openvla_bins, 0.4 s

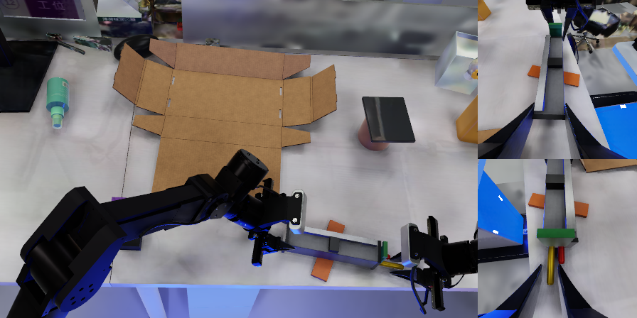R 306 208 879, -70 27 66, 16 -84 52, 23. L 100 147 873, 74 45 51, -17 85 -51, 45. Camera 857, 7 -51 -86

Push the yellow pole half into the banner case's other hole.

149 125 126 127 131 129 68 128 128 128 128 128 128 0
